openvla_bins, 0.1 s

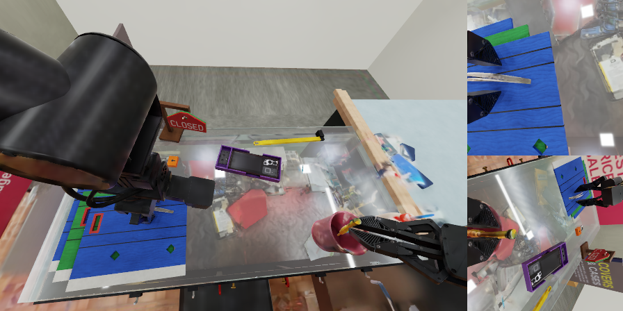R 259 155 351, -78 -5 63, 44 -76 48, 12. L -209 133 426, -28 47 84, -7 86 -51, 33. Camera 656, 7 -50 -86

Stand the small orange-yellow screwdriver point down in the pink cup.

128 129 129 128 128 128 0 128 129 129 128 128 128 78
